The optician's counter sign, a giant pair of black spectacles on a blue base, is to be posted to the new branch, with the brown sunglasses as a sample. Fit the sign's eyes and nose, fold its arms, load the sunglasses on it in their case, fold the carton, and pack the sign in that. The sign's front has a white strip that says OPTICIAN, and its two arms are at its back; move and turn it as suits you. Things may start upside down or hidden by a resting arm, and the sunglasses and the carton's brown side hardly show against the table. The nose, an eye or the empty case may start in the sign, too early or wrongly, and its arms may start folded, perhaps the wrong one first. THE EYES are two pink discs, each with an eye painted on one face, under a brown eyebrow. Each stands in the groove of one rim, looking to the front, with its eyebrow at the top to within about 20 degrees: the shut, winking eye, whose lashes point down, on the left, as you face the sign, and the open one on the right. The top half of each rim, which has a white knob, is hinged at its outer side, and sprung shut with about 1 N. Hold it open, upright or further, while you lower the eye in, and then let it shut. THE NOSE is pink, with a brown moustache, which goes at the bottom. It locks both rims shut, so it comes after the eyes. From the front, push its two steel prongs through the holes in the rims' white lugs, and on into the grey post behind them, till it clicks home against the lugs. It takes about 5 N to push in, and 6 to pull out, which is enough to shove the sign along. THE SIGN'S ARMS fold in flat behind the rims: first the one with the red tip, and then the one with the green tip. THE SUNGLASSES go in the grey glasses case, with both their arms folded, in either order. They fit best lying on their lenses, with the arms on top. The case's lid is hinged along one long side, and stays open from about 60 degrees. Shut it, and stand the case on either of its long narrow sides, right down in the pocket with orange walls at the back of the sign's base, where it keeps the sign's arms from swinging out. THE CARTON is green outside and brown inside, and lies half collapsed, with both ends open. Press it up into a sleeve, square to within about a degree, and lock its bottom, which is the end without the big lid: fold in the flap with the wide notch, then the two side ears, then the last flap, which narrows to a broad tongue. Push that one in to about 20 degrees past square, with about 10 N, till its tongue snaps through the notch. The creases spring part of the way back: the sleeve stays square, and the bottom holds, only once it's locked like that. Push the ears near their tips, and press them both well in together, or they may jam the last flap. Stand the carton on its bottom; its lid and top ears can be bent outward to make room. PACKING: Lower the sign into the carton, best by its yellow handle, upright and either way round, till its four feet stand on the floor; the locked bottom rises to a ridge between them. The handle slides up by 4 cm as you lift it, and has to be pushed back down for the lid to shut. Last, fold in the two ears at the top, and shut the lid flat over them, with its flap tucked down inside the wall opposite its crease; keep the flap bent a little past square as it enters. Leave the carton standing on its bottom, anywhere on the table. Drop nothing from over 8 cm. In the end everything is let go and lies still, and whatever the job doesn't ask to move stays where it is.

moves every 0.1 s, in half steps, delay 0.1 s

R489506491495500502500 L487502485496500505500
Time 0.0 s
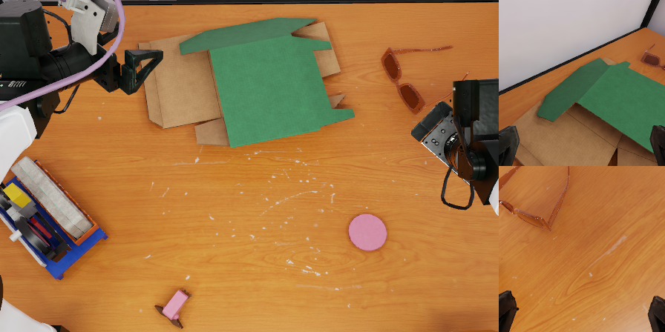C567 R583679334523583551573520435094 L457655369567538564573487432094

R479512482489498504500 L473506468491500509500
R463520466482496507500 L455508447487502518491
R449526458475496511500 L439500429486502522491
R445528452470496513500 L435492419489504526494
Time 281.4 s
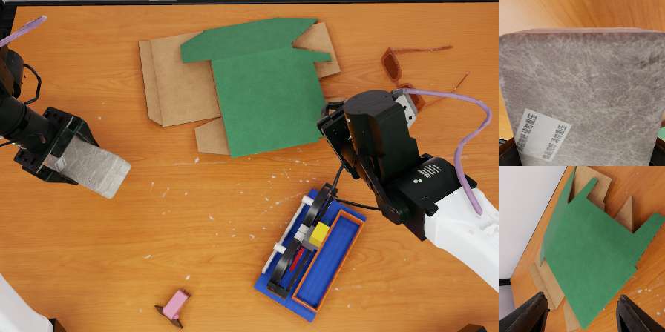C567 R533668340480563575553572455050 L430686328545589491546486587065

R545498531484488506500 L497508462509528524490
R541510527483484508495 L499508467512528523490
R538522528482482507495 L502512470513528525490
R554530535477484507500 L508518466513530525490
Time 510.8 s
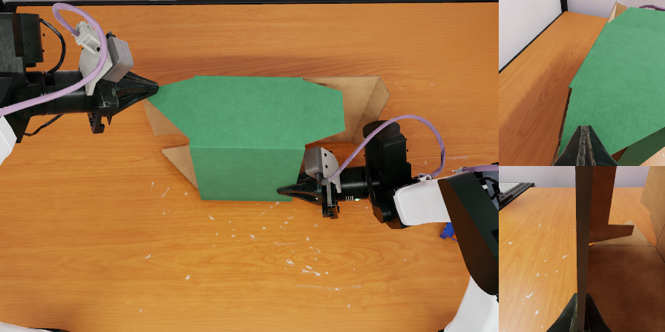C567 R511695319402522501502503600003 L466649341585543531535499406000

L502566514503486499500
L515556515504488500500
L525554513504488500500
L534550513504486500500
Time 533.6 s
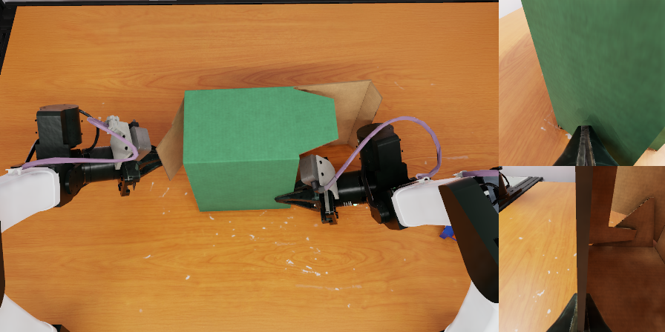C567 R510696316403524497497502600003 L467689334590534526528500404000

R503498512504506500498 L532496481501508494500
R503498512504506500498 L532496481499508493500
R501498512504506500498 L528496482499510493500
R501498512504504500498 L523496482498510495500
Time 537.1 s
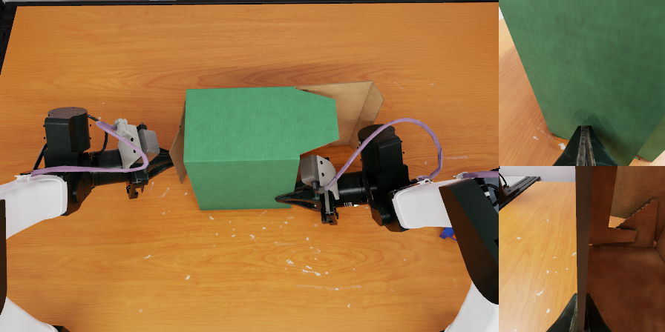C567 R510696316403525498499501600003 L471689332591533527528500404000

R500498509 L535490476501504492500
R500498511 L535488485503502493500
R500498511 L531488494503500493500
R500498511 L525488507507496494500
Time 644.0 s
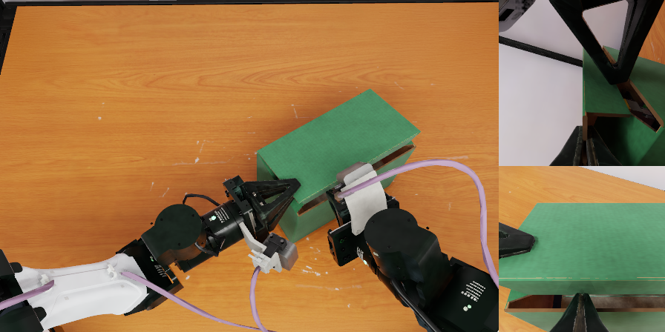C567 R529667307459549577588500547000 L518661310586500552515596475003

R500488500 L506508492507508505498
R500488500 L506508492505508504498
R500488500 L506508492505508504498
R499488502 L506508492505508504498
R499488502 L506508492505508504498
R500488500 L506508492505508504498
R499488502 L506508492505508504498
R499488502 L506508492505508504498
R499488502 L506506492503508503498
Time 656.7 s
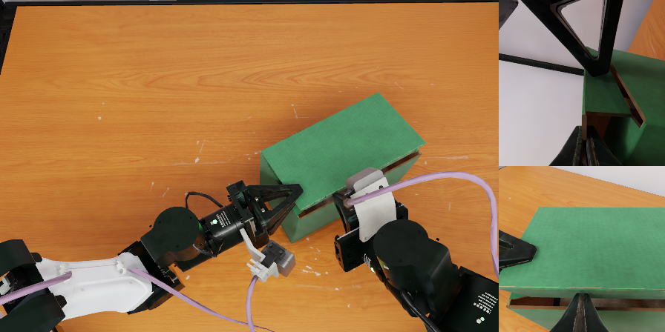C567 R531664305459546579589500546000 L519662308589496546512598485003

R500510496 L489516519483490503498
R500510496 L489516519483490503498
R500510496 L489516519484490502498
R500510496 L489516519484490502498
R500510496 L489516519486490502498
R500510496 L489514519486490502498
R500510496 L489516519486490502498
R500510496 L489516519486490502498
R500510496 L489516519486490502498
R502510496 L489516519484490502498
R502510496 L489516519486490502498
R501510498 L489516519486490502498
R501510498 L490514517486492502498
R500512500 L490514517486492502498
R498514504 L490514517486490502498
R498516505 L492514518486492502498
R498516505497496497500 L493512516486492502498
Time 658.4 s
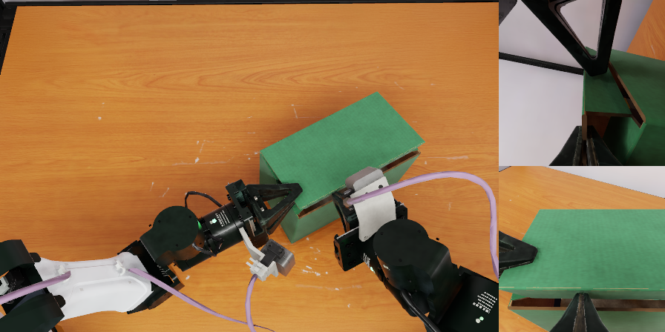C567 R530664306459545579589501545000 L518662308588497546512598484003

R496514505 L494510515486492502498
R497514503 L495508511488494503498
R497516501498496495500 L499504508488494501498
R499516502500496496500 L499502506488496501498
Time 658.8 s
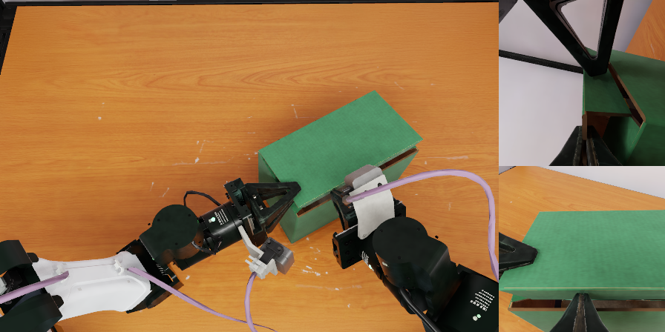C567 R530664306459545579589502546000 L518662309588497547512598483003

R500514500500496496500 L500500504488496501498
R500514500498496495500 L501498503489498500498
R500514500496496494500 L503496503491498500498
R500516500496496494500 L504496502492498499498
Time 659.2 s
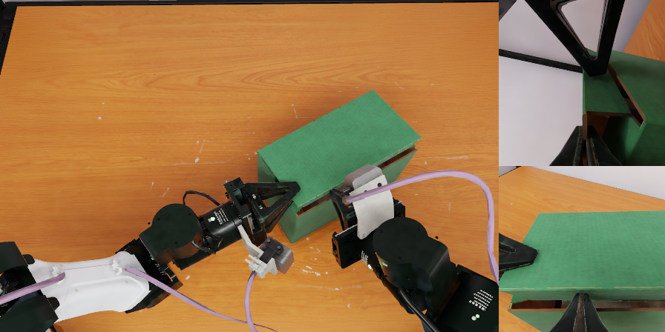C567 R530664306458544579589502546000 L518662309588498547512598482003

R501514498498496495500 L504496502492498499498
R501512498498496495500 L502496501492498499498
R501514498498496495500 L502496501492498499498
R501516498496496494500 L502496501492498499498
R501516498496496494500 L502496501492498499498
R500516500496496494500 L504496502492498499498
R501516498496496494500 L502496501492498499498
R501516498496496494500 L502496501492498499498
R501514498498496495500 L502496501492498499498
R501516498496496494500 L502496501492498499498
R501516498496496494500 L502496501492498499498
R500516500497496492500 L502496501492498499498
R501516498496496494500 L502496501492498499498
R501516498496496494500 L502496501492498499498
R501514498498496495500 L502496501492498499498
R501514498496496494500 L502496501492498499498
R501516498496496494500 L502496501492498499498
R501516498496496494500 L502496501492498499498
R501514498496496494500 L502498501494498499498
R501516498496496494500 L502500501
R501516498496496494500 L502504501496498500498
R501516498496496494500 L502506501497498501498
R501514498496496494500 L502508501499496502498
R502516496496496494500 L502512501501496503498
R502514496498496495500 L502514501503496503498
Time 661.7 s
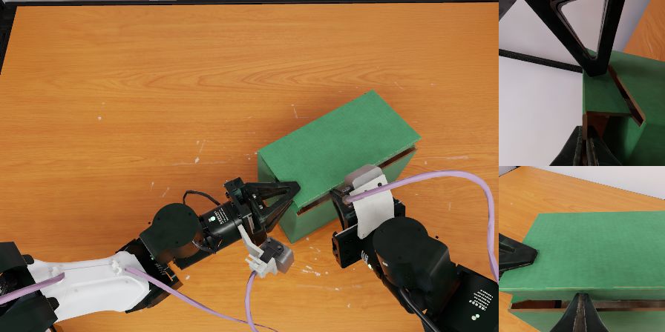C567 R530664307458544579589502546000 L518662309588499547512598482003

R502512496498496495500 L502514501503496503498
R502516496497496492500 L502516501504496506498
R502516496497496492500 L502516501502496505498
R502516496496496494500 L502516501502496505498
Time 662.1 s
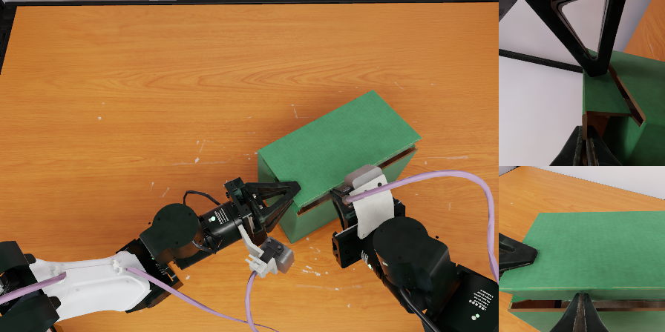C567 R530664307458544579589502546000 L518662309588498547512598482003

R502516496496496494500 L502516501502496505498
R502516496496496494500 L502516501502496505498
R503516497496498494500 L502516501502496505498
R503516497496498494500 L502516501502496505498
R503516497496498494500 L502516501502496505498
R502516496496498494500 L502516501502496505498
R502516496496496494500 L502516501502496505498
R502516496496496494500 L502516501502496505498
R502516496496496494500 L502516501502496505498
R503516497496498494500 L502516501502496505498
R503516497496498494500 L502516501502496505498
R504514495496498494500 L503516499502496505498
R505514493496498494500 L502516501502496505498
R506512492496498494500 L502518501502496505498
R507512488496498494500 L502518501502496505498
R509510484496498494500 L502520501502496505498
R511508481496498494500 L502520501502496505498
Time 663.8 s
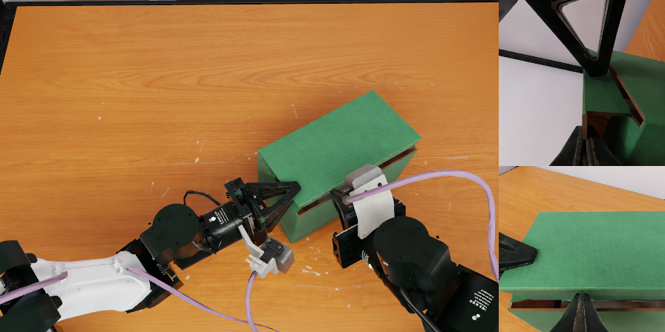C567 R530664306458544579589502546000 L518662309588498547512598482003

R512508483496498494500 L499520502501496507498
R511508485496500494500 L498520504499494506498
R509508489496500494500 L497522507498494505498
R509510491496500494500 L496522509496492505498
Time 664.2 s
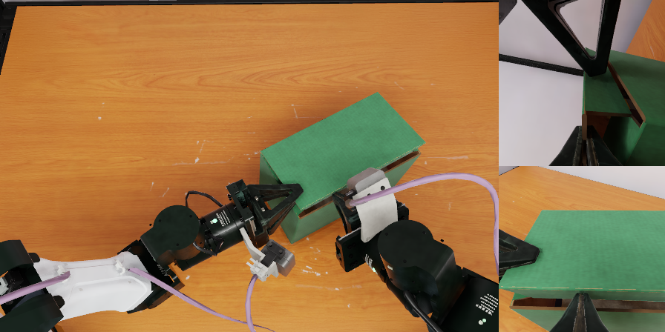C567 R530664305458545579588502547000 L519662308589497546511598484003

R509510491496500494500 L496522509496492505498
R509510491496500494500 L494522508496492505498
R509510491496500494500 L494522508496492505498
R508510492496500494500 L496522509496492505498
R508510492496500494500 L496522509496492505498
R508510492498500495500 L495522511496492505498
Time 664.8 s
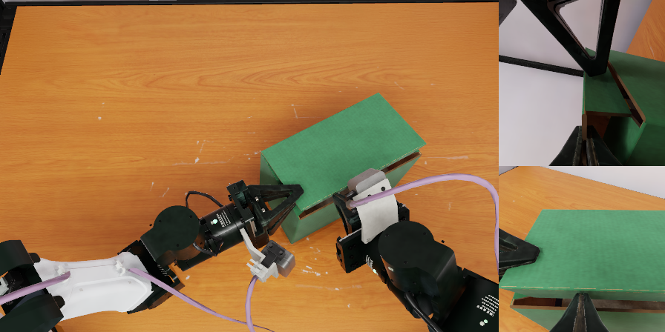C567 R531664305457545579588501547000 L519662308589497545511598485003

R507510494498500495500 L495522511496492505498
R507510494498500495500 L493522510496492505498
R507510494498500495500 L493522512494490504498
R507510494498502495500 L493522512494490504498
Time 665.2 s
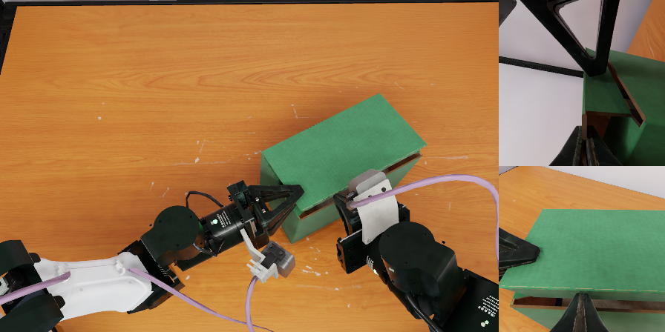C567 R531664305457545579588501547000 L519662307589497545511598485003

R507510494498502495500 L493522512494490504498
R506510496498502495500 L494522513494490504498
R506510496496500494500 L494522513494490504498
R506510496496500494500 L494522513494490504498
R506510496496500494500 L494520513494490504498
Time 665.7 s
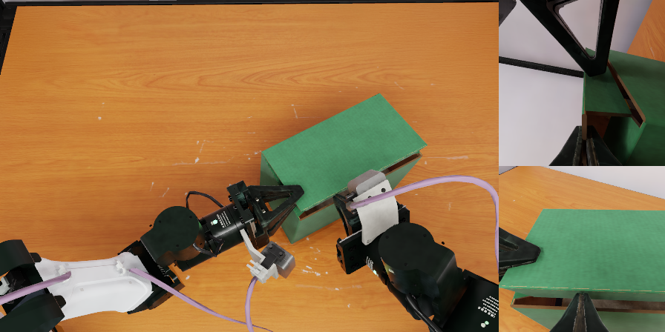C567 R531664304457545579588501547000 L519662307589496545511598486003

R506510496 L494518513492490503498
R506510496 L494514513490490502498
R506510496 L494510513490490502498
R506510496 L492506514488492501498
R506508496 L494504515487492501498
R505508498 L492502514485490500498
R503508499 L491500516485490500498
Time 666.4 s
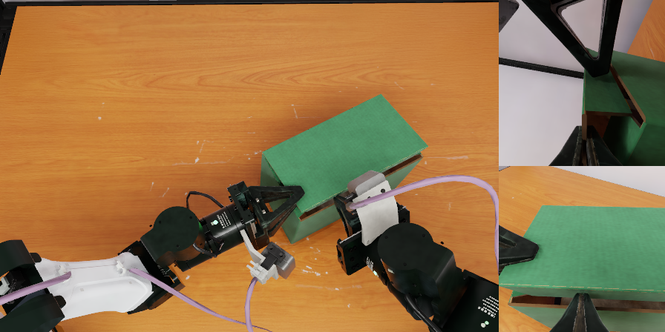C567 R531665304458546578588500547000 L519662307590496544511598486003

R502506501 L492500518485490500498
R500508500500498500500 L492502518485490500498
R498504505 L493492516488490497498
R494506508 L492492518489490495498
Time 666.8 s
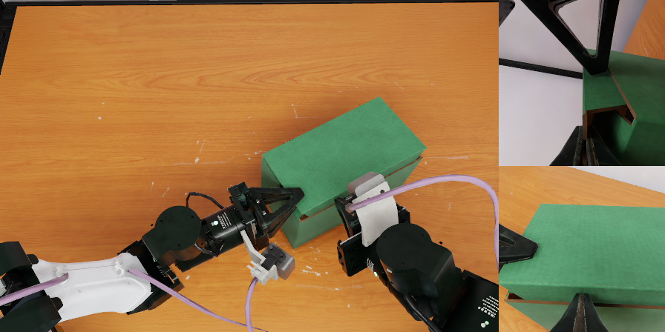C567 R531666304459547578588500547000 L519663307590499544509598484003

R491506509 L492492518489490495498
R490506513 L492490518489490495498
R490502513 L492490518489490495498
R489502515 L492490518489490495498
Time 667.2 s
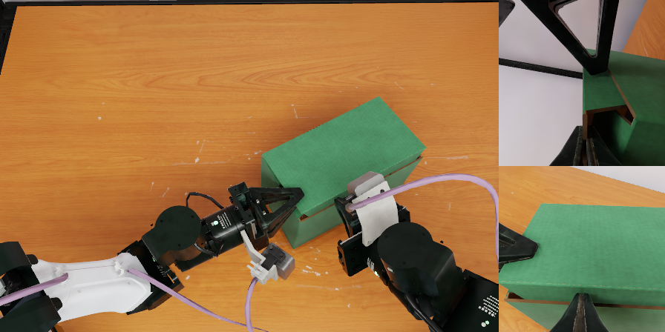C567 R531666304458548577588500548000 L519663307590499544509598484003

R489502515 L493490516489490495498
R489502515 L493490516489490495498
R490502513 L494490515489490495498
R491502511 L494492515489492495498
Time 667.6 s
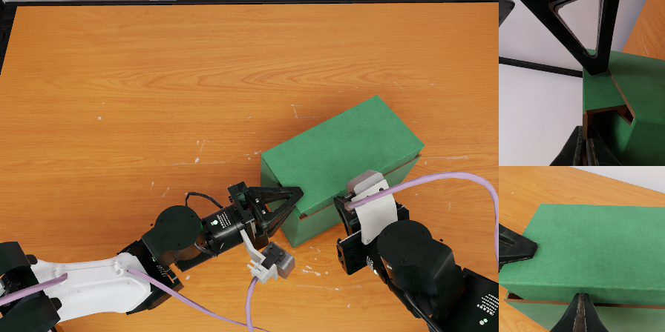C567 R531666304458547577588500548000 L519663307589499545509598484003

R491502509 L494492513489492495498
R491502509 L494490513491492496498
R491502509 L494490513491492496498
R491502509 L494490513489492495498
R491502509 L494490513489492495498
R491502509 L494492513491492496498
R491502509 L494492513491492496498
R491502509 L494490513491492496498
R491502509 L494490513491492496498
R491502509 L494490513491492496498
R491502509 L494490513491492496498
R491502509 L494492513491492496498
R491502509 L494492513491492496498
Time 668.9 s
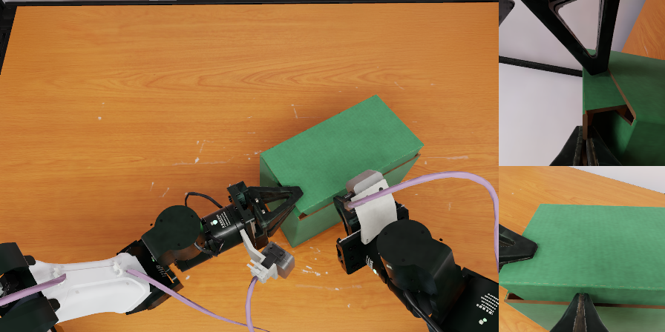C567 R531666304458547577588500548000 L519663307589500545509598483003

R493504510 L497492512491492496498
R494504508 L497494512493494497498
R495506507 L498494510495494496498
R495506507 L500494511495496496498
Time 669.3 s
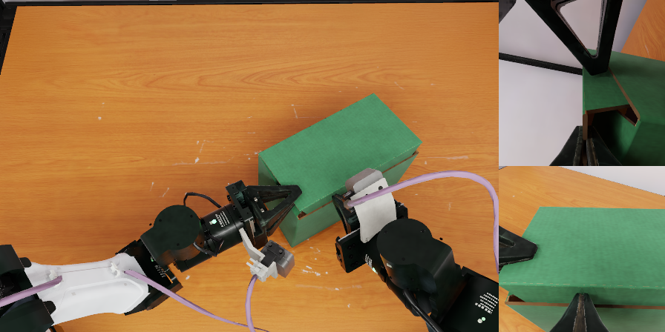C567 R531665305457546578588500548000 L518663308589500546510598482003

R496506505 L498494510495496496498
R496506505 L500494511495496496498
R496506505 L500496511495496498498
R495506507 L500494511495496496498
R495506507 L500496511495496498498
R496506505 L500494511495496496498
R496506505 L500496511495496496498
R496506505 L500496511495496498498
R496506505 L499496508495496498498
R495506507 L499498506
R499504502498500499500 L500502504498498499498
R503500499495500498500 L499506502
R509492495490500493500 L499508502
R514484489484500491500 L500510500500500500498
R518468493475500487500 L499510502
R521460498470500484500 L499510502
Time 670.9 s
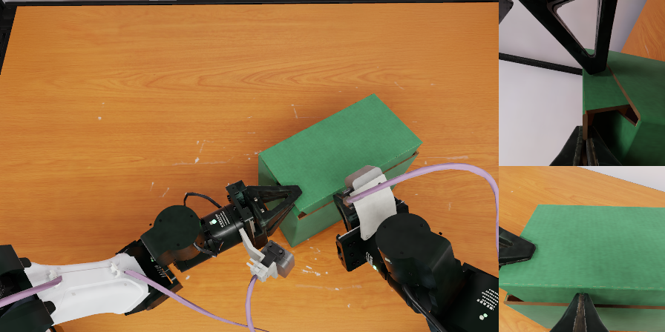C567 R531665305458549576588500548000 L518663308589500546510598482003

R520466509463500479500 L499510502
R518478513460496478500 L499510502
R516504518455494473500 L499510502
R513516519457492474500 L499510502
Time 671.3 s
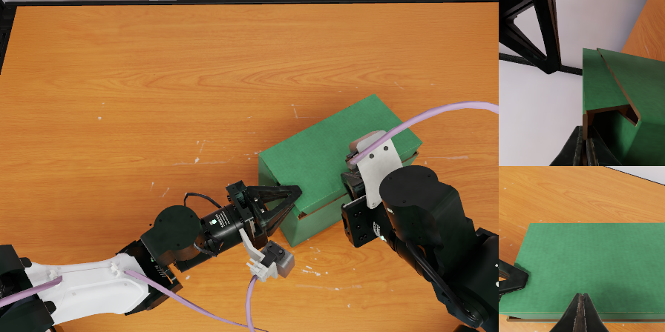C567 R533656310464562570589500545000 L518663308589500546510598482003

R510516507465492480500 L499510502
R508520497473492486500 L499508502
R509522491479492488500 L497508503
R510518491484494493500 L497508503
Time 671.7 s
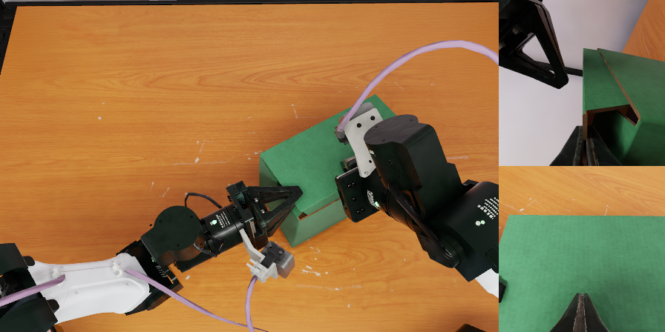C567 R533658315470575559589500546000 L519663307589499546510598482003

R508514492487496494500 L497508503
R506512492491496496500 L498508504
R504512491493496497500 L498508504
R505514493493498497500 L498508504
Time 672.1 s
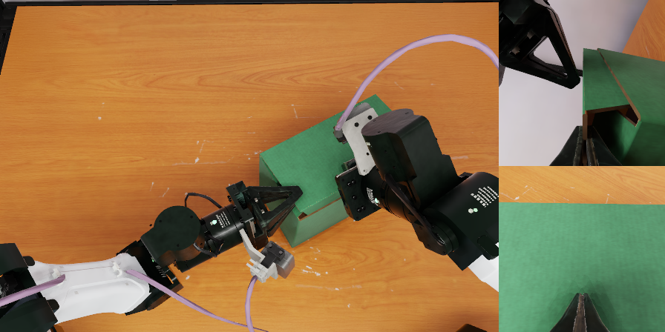C567 R534661315471579555588499547000 L519663307589499546510598482003

R507518494491498496500 L497508503
R507522494491498496500 L498508504
R508518492493498495500 L498508504
R507518490493498495500 L498508504
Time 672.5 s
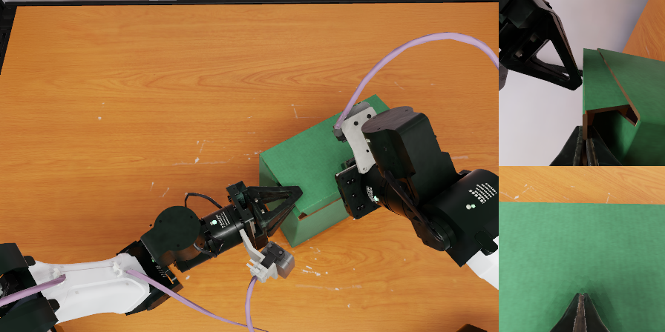C567 R534662316471579554588500547000 L519663307589499546510598482003

R507518490492498494500 L498508504
R506518487492498494500 L498508504
R506518487491498496500 L498508504
R506518487491498496500 L498508504
R506516487491498496500 L497508503
R507516488493498495500 L498506504
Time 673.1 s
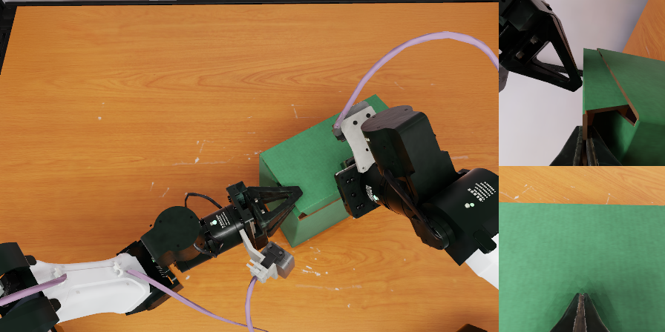C567 R534662316471579554588500548000 L519663307589499546510598483003

R507516488493498495500 L498508504
R507516488493500495500 L498508504
R507516488491500496500 L498508504
R507516488491500496500 L498506504
R506516487491498496500 L498508504
R508518486493498497500 L497506501497498501514
R508518486493500497500 L497504501
R508520486493500495500 L496502500
R509522484492500494500 L489500510499494502493
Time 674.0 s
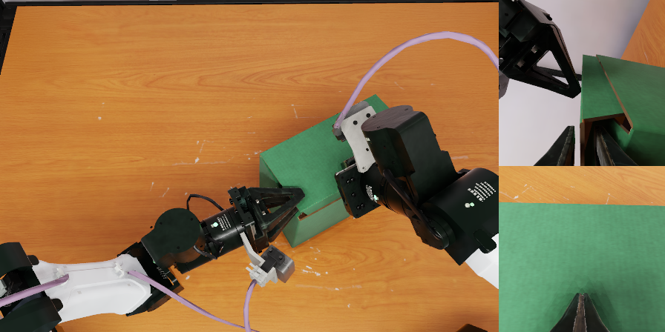C567 R534662316471579554588500548000 L520663305591498542510598483015

R509524484491500496500 L474500510499490502493
R509524484491500496500 L462498507500488500500
R509522484493500497500 L447498501500488500500
R506518485493498497500 L438490501501486498500
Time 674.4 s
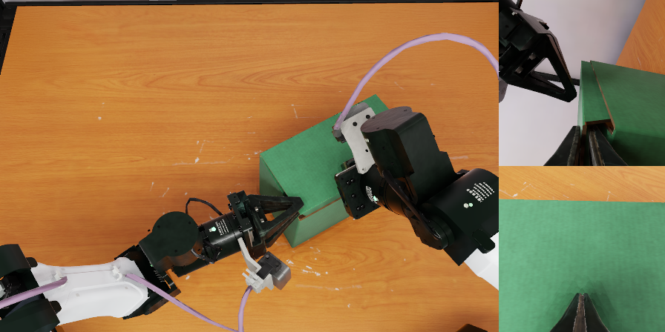C567 R535663316471580553588500548000 L518665303592500540508598481007

R506516485493498497500 L428480501503484499515
R506514487495498498500 L425470502503484497515
R506512487495498498500 L432456511505482493510
R506512487495500498500 L439452515508482492509
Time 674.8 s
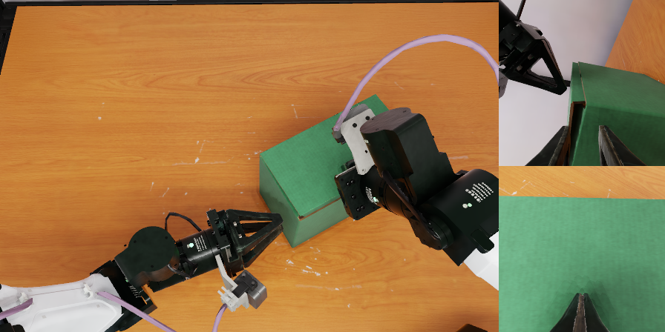C567 R535664316472580553588500548000 L510667297593503537505598479021

R506512487495500498500 L448464519505480493508
R506512487495500498500 L455474522504480495505
R506514487495500498500 L466476527504480495500
R506516487495500498500 L475476533504480495500
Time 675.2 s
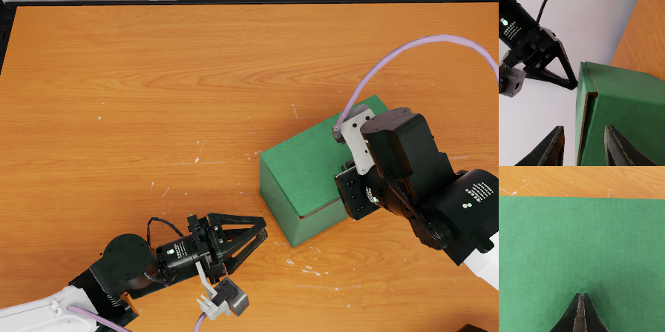C567 R535664316472580553588500548000 L506664294593502537506598480029

R506520487 L478476534504480495500
R507522490 L478472536505480493500
R507522490 L478470536506480492500
R507526488 L478466536508480492500
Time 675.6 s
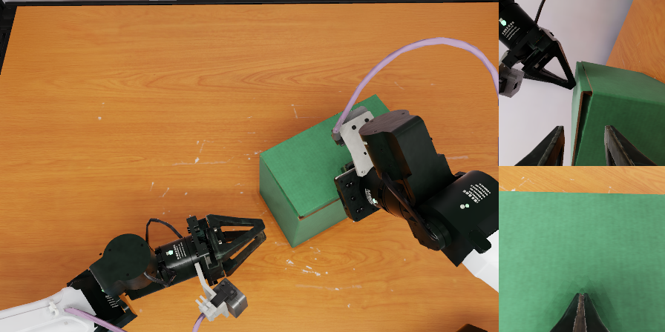C567 R535665315472580553588500548000 L505665294593504536504598478029

R506530485 L480466535509480491500
R506532485493498497500 L480466535509480491500
R508532486493498497500 L480466535509478491500
R509528484493500497500 L480466535509478491500
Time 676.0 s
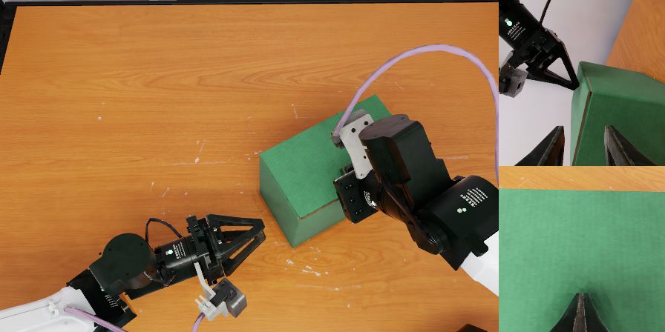C567 R535667316471579553588500548000 L505665294593504536504598478029

R509526484493500497500 L479466537509478491500
R510526483492500494500 L479466537509478491500
R510526483492500494500 L479464537509478491500
R510526483490500493500 L479466537509478491500
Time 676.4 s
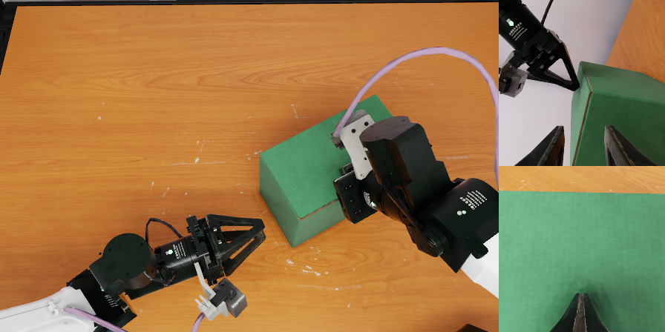C567 R534667316471579554588500548000 L505665294593504536504598478029

R510526483489500495500 L479466537509478491500
R510526483489500495500 L479466537509478491500
R510526483489500495500 L479466537509478491500
R510526483490498493500 L480466535509478491500
R510526483490498493500 L481466533509480491500
R510526483490498493500 L483468528508484492500
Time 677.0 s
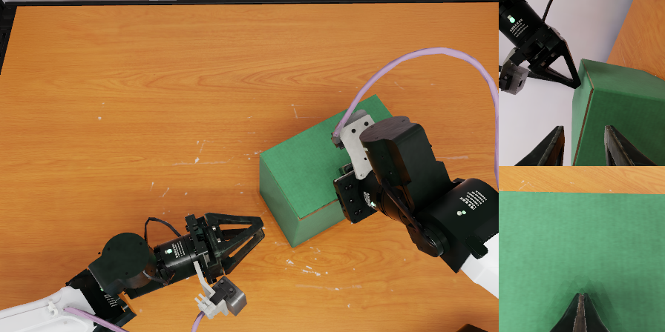C567 R534667316471578555588500548000 L504665295592504538505598479029

R510526483490500493500 L487472525506486492500
R510526483490500493500 L488474523505486493500
R510526483490500493500 L489476519505488493500
R510526483489500495500 L489476519505488493500
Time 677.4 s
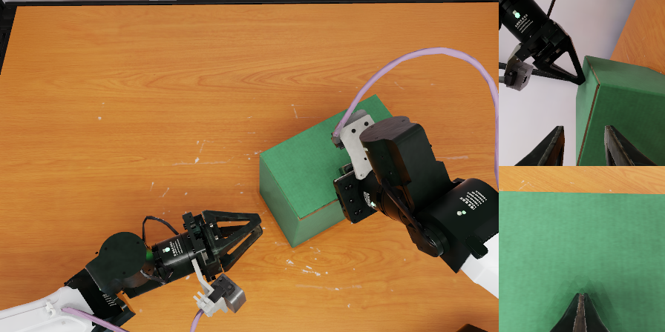C567 R534667316471578555588500548000 L504664295592503539506598479029

R510526483489500495500 L489476519505488493500
R510526483489500495500 L489478519505488493500
R510526483490500493500 L489478519505488493500
R510526483490500493500 L492478518504488495500
R510526483490500493500 L493480516504490495500
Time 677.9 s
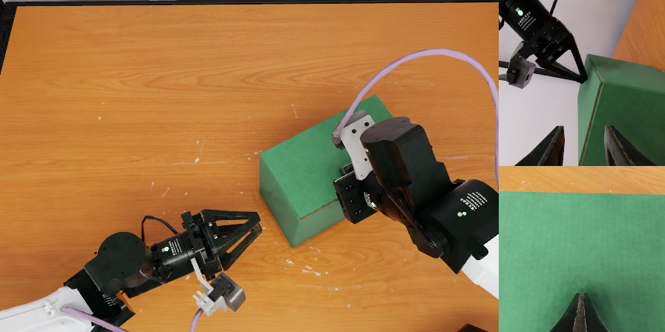C567 R534667316470578555588500548000 L503664296592502540506598480029

R510526483488500493500 L493482516504490495500
R510526483488500493500 L494486515503490497500
R510526483488500493500 L494486515503490497500
R510526483488500493500 L494486515503492497500
